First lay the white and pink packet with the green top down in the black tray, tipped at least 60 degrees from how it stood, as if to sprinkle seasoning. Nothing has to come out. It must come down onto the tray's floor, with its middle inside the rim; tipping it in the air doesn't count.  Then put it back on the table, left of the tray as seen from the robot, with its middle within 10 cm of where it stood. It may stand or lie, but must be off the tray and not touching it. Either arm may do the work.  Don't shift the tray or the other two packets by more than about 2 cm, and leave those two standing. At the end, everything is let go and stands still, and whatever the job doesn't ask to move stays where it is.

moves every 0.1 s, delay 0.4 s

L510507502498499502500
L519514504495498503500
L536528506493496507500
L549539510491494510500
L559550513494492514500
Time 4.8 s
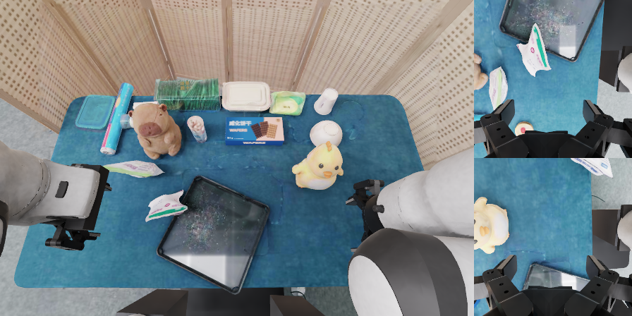C569 R561618258501600496493497400085e553531142 L432616264499600498497498400085e430530148

L564556514496491517500
L560559513504490520500
L554560512511490523500
L541554509518491523500
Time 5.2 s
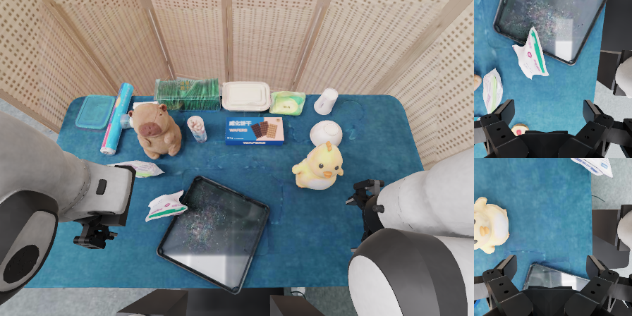C569 R561618258501600496493497400085e553531142 L442624265490599493502493400085e432528155

L531548505523491522500
L518541501527491520500
L508536498529491518500
L501530496528491514500
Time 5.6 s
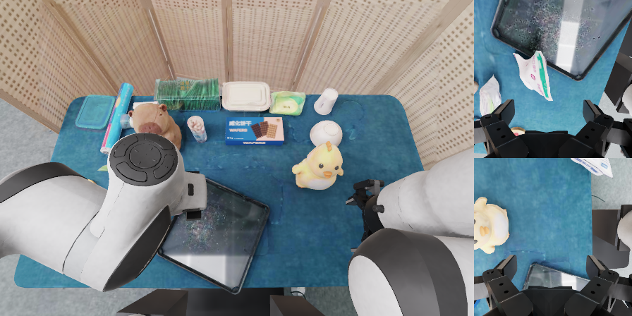C569 R561618258501600496493497400085e553531142 L459640268468595499512503401085e438524169

L498525496526492511500
L496520496522493508500
L495517497518494506500
L495512498511496504500
